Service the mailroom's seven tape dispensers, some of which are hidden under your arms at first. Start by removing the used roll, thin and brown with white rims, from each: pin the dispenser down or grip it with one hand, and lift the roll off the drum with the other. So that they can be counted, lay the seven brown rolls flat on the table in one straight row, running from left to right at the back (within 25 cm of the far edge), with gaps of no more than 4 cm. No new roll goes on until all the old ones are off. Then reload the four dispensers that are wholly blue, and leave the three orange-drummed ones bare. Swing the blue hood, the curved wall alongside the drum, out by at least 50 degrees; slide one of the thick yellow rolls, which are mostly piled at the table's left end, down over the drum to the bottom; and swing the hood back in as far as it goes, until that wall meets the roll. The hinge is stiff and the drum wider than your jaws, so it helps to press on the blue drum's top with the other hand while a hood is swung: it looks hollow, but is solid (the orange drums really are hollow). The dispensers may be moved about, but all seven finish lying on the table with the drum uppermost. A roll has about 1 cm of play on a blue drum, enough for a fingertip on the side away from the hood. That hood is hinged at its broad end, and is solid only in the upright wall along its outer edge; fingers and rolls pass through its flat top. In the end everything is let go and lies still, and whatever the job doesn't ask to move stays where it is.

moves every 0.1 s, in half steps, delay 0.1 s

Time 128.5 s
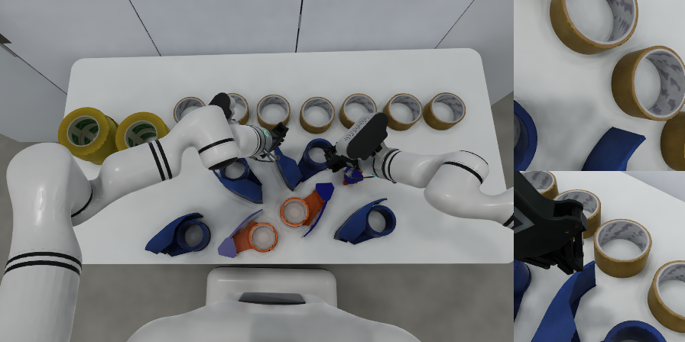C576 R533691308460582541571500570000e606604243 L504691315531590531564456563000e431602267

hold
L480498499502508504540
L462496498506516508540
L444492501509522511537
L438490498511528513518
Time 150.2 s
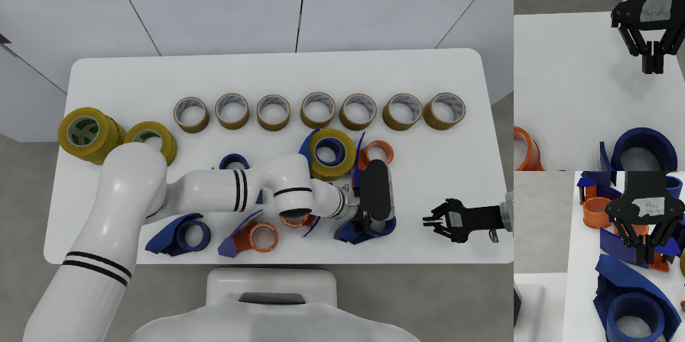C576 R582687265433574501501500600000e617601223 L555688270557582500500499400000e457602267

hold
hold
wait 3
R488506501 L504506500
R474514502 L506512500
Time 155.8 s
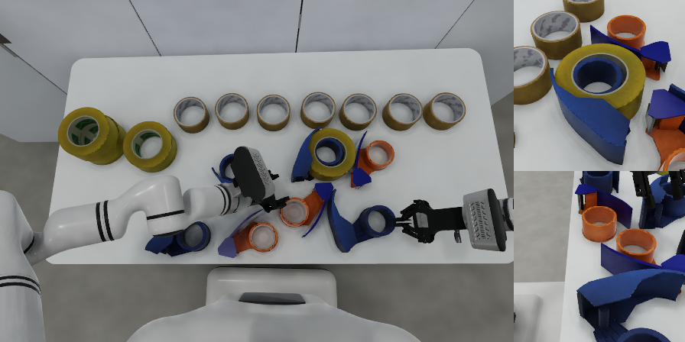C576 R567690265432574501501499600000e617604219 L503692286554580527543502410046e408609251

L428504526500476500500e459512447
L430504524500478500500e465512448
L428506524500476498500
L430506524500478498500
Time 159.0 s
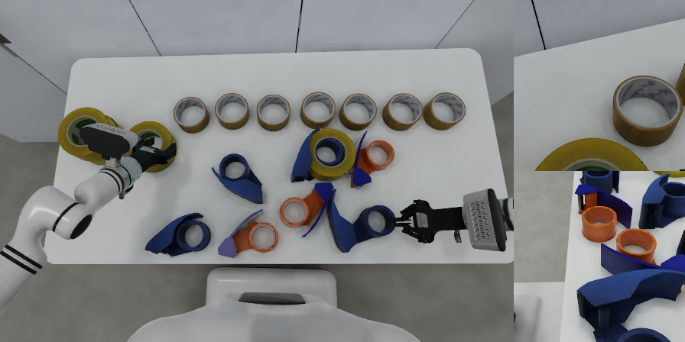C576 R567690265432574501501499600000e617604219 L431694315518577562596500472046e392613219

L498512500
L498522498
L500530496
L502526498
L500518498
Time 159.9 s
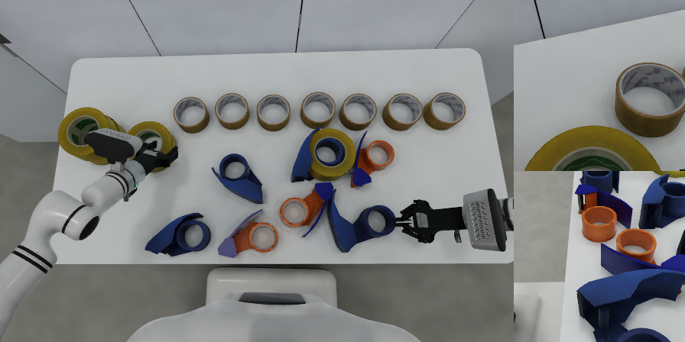C576 R567690265432574501501499600000e617604219 L431701315518577562596500473046e394615219

L502514500
L502512498
L502506498500500500460
L502504500500500500460
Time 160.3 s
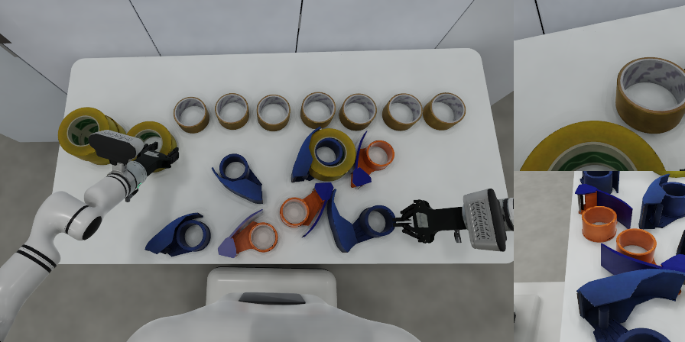C576 R567690265432574501501499600000e617604219 L431703315518577562596500473040e395616219

L500502500500500500467
L500502498500500500472
L500502498500500500472
L500502498500500500472
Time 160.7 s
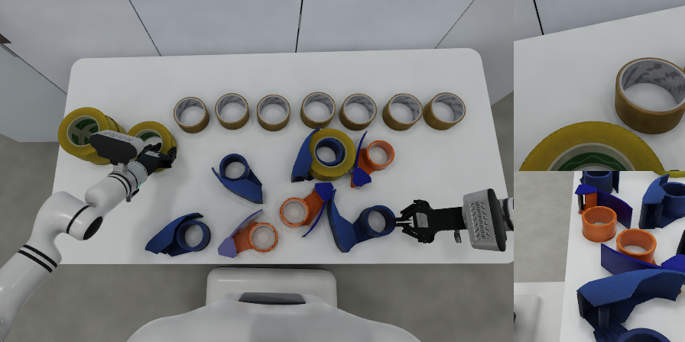C576 R567690265432574501501499600000e617604219 L431703315518576562596500473028e395616219

R500500502502492498500 L500478498
R502498502506486498500 L500456498
R506498502510480497500 L512434501502510502490
R506498502510478497500 L524426497502520502490
R504496504508484496500 L524440495502518500490
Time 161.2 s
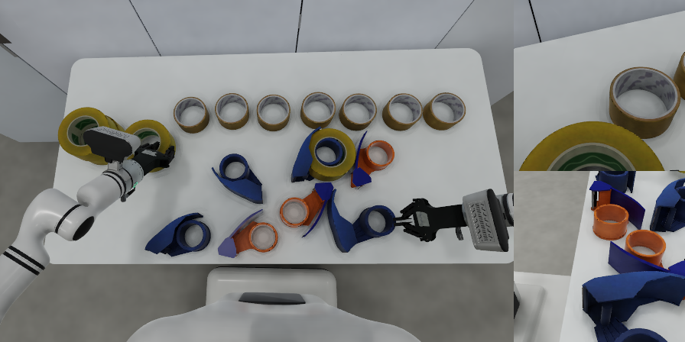C576 R567690265433574497489494599000e616603221 L433695313520577560595499469028e392612219

R506498504510480497500 L531452492504518500490e486474499
R508496502516472495500 L547460483502520502490e492484498
R508496504516472495500 L559462480502520500490
R508494504516470495500 L561464480504522500490
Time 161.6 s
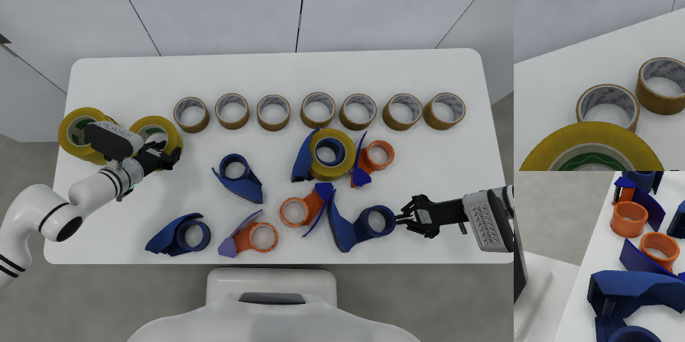C576 R568689266436577493472485595000e616602225 L440687310527577557590500457028e388606220

R506494506514470495500 L564472476502524500490
R508494506514470493500 L566476474502524500490
R508494506516470495500 L566478476502522500490e506506508
R506494504516470495500 L568482474502522500490
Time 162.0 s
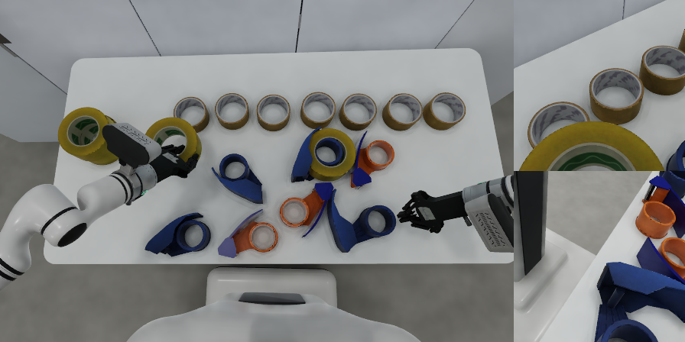C576 R570687267441580489451476584000e615601228 L452683304536577552583500444028e388604222

R506496504514470495500 L572482474502522498490
R506494504516470495500 L572484474502522498490
R508494504516472495500 L570486474502522498490
R508494506516470495500 L570488474502524498490
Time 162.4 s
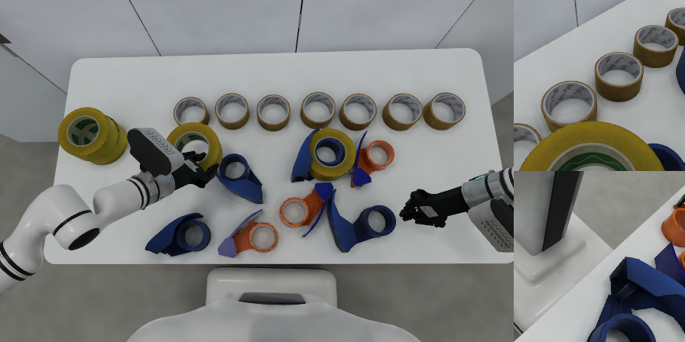C576 R571686268446583486434469568000e615599231 L465681298543577546574500432028e390606225

R506494508516470495500 L572488474502522498490
R506494506516470495500 L572488472502522500490e523524521
R508494506516470495500 L574488470502524498490e525526524
R507494508516470495500 L574488474502522498490
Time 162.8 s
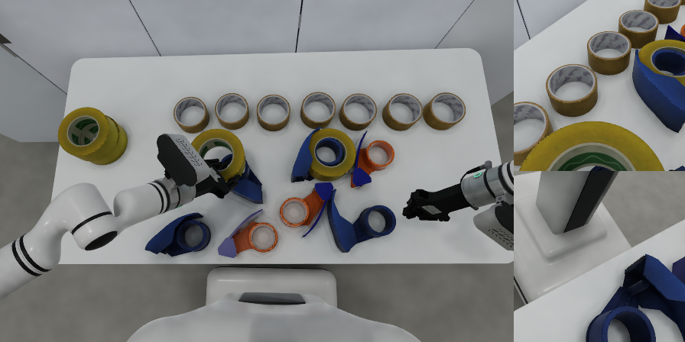C576 R572685269452587485420464547000e615597232 L478680292549578539562500422028e393609230

R506494508516470495500 L570492474502522498490
R506494508516470495500 L572492470502522498490
R506494508518470495500 L572494472502522498490
R506494508518470495500 L572494472502522498490
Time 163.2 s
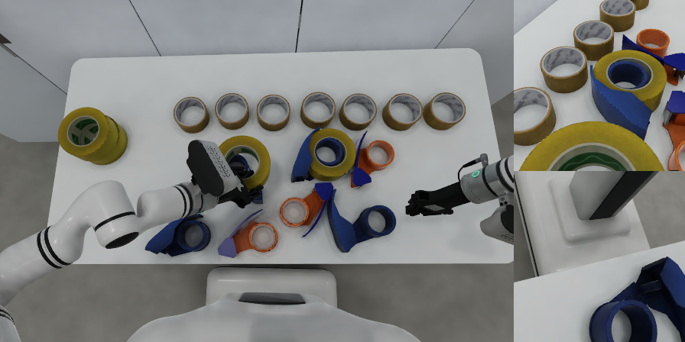C576 R573684270459590485410463524000e616595232 L492679286555577531550500413028e398612236

R506494506516470495500 L570494472502522498490
R508494506516472495500 L570496472502522498490
R507492508516472495500 L570498472500522498490
R507494508516470495500 L570498472500522500490e548520531
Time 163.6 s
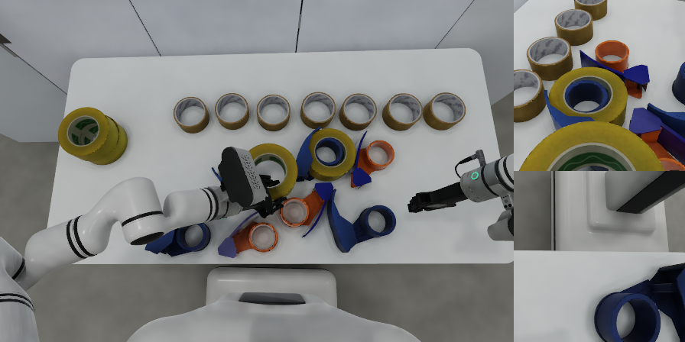C576 R575682271465593488407464499000e617593232 L505680280560577523536500407028e405615243

R506494508516470495500 L570498472502522500490e550520527
R506494508516470495500 L574496470502522496490
R506494506518470495500 L570498470502522498490
R506494506518472495500 L570498472500522498490
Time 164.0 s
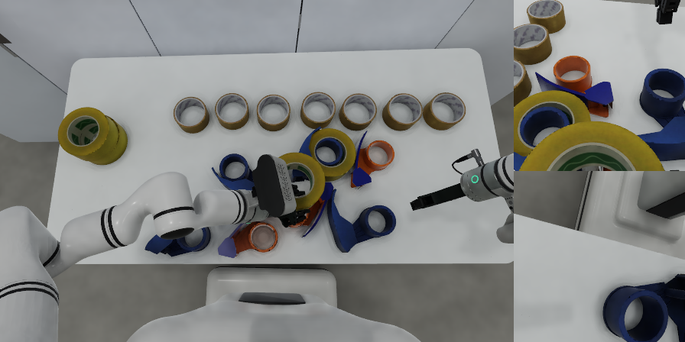C576 R576681273470595492408469474000e618591231 L518680274562577514522500402028e415617249

R506494506516470495500 L572498470500522498490
R507494508516470495500 L570500472500520498490
R507494508516472495500 L570500470502522498490
R506494506516472495500 L572500470502522498490
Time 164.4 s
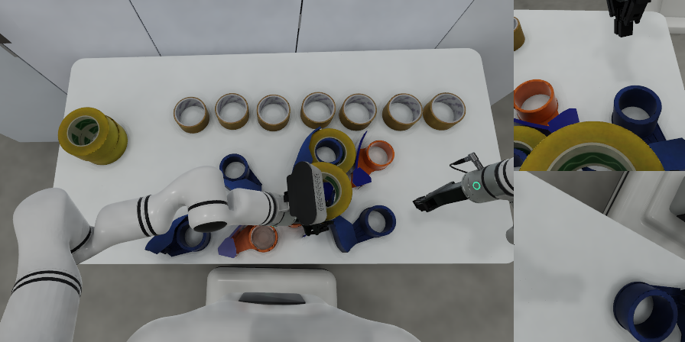C576 R577679274475597498416477452000e619589229 L531682268563577504507499400028e426618255

R506494506516470495500 L572500468500522498490e565504514
R506494506516470497500 L570500470500522496490e565500512
R506492508516470497500 L570502470500520498490
R506494508516474495500 L566502474500518498490
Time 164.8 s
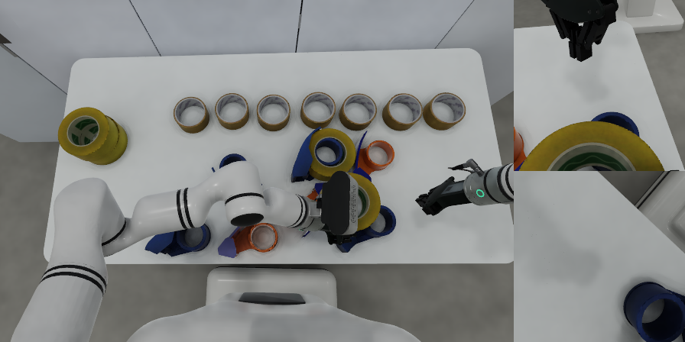C576 R578678275477597503428486432000e620587226 L544683262563577494491500400028e438618258

R504496504510484497500 L545498481500512498490
R504498502508486498500 L539498488500510498490
R504496506508486498500 L539500488502510498490e537480512
R504496504508486496500 L539498486500508498490e535478512
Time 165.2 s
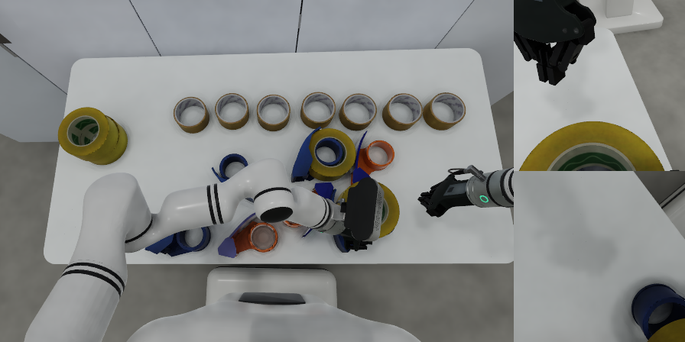C576 R579677276479597508438493422000e621586223 L553684258562577488482499402028e448616260

R502498504508488498500 L529498490502510498490
R502500502504494500500 L518498495
R502498502504496498500 L518496495
R502498504504494498500 L518494495500504498490e515482509
